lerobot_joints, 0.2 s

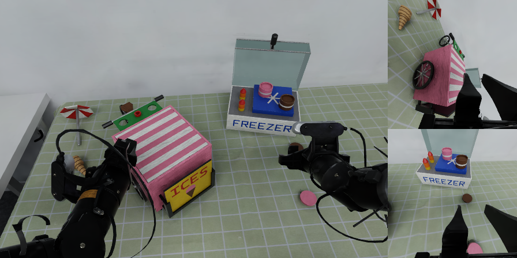R joints 21 95 -34 52 -27 -36, 382 -239 94, 78 -5 -62, -5 -100 1, 55. L joints -52 73 -26 -74 -48 -25, 309 157 210, 94 -9 -32, 27 -36 89, 32. Camera 17 9 606, 66 3 -75, 0 -100 -5
{"right_j1.pos": 21.3, "right_j2.pos": 95.4, "right_j3.pos": -33.8, "right_j4.pos": 52.4, "right_j5.pos": -26.8, "right_j6.pos": -35.9, "right_grip.pos": 55, "left_j1.pos": -52.4, "left_j2.pos": 73.1, "left_j3.pos": -26.2, "left_j4.pos": -74.2, "left_j5.pos": -47.7, "left_j6.pos": -25.3, "left_grip.pos": 32}

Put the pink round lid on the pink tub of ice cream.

{"right_j1.pos": 21.5, "right_j2.pos": 92.7, "right_j3.pos": -28.1, "right_j4.pos": 48.7, "right_j5.pos": -25.5, "right_j6.pos": -32.2, "right_grip.pos": 56, "left_j1.pos": -52.4, "left_j2.pos": 73.1, "left_j3.pos": -26.2, "left_j4.pos": -74.2, "left_j5.pos": -47.7, "left_j6.pos": -25.3, "left_grip.pos": 32}
